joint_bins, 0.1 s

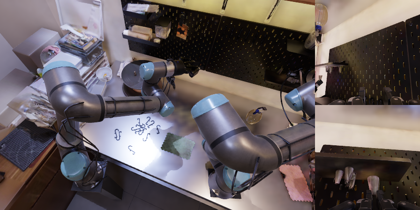R joints 23 -109 117 -132 -54 -41, 449 -667 404, 72 -17 -67, 24 97 0, 10. L joints 34 -70 104 -199 -97 2, 502 -203 399, 44 -87 -24, 89 45 0, 31. Camera -192 -24 1038, 56 3 -83, 6 -100 0

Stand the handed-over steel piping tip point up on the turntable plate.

128 128 128 128 128 128 0 128 128 127 129 127 128 87
